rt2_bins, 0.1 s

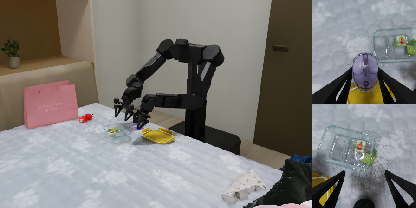R 574 -117 97, 51 -3 -86, -6 -100 0, 99. L 628 87 117, 47 -18 -86, -36 -93 0, 58. Camera 1700 1211 818, -70 -63 -34, -67 74 0

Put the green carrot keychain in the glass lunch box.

0 108 125 130 127 128 146 1 128 128 128 128 128 128 125
